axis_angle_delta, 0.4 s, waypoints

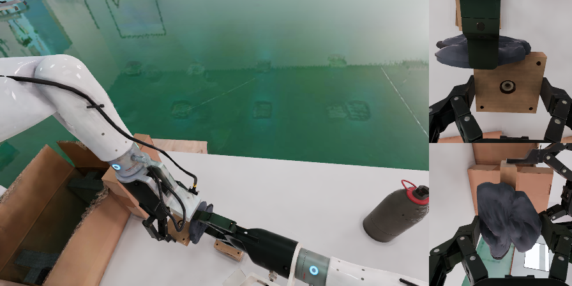R 401 180 169, 23 95 -22, 4 22 98, 73. L 387 228 157, -6 -20 -98, -98 22 2, 79. Camera 215 31 712, 61 24 -75, 24 -96 -12

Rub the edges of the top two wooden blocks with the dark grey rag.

right position: -5.6 1.5 -0.1; rotation: -0.21 0.37 0.91 1.1; gripper: 3.3
left position: 0.4 -0.1 0.0; rotation: -0.49 -0.86 0.15 0.6; gripper: 3.8
